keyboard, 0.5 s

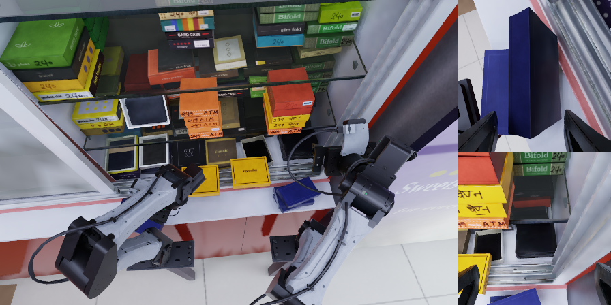R 267 582 354, -6 53 85, 100 -2 9, 98. L -246 801 264, -58 81 10, 27 8 96, 59. Camera 896, -1 87 50, 100 1 0

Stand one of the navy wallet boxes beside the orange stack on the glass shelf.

L> a4 f31 j3
